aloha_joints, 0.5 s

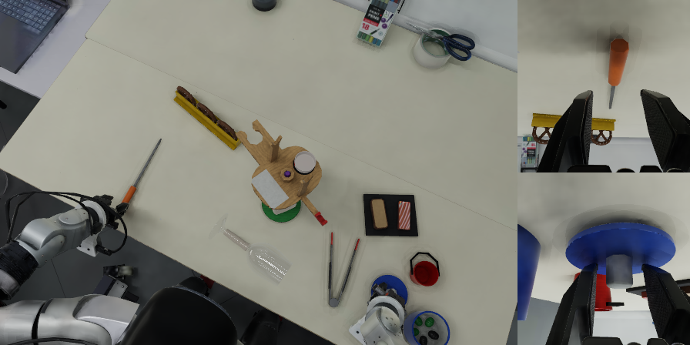R joints -54 -92 86 -19 -63 2 32, 273 -286 24, 56 -15 -81, 27 96 1, 33. L joints 53 75 35 -26 94 -33 -8, 177 324 50, 57 5 -82, -8 100 0, 34. Camera 106 -58 940, 29 14 -95, 45 -89 0
[0.925, 1.301, 0.608, -0.462, 1.640, -0.570, -0.132, 0.42, -0.947, -1.607, 1.505, -0.323, -1.091, 0.027, 0.567, 0.41]

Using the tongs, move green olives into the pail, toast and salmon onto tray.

[0.925, 1.301, 0.608, -0.462, 1.640, -0.570, -0.132, 0.42, -0.961, -1.706, 1.497, -0.454, -1.077, 0.018, 0.598, 0.44]
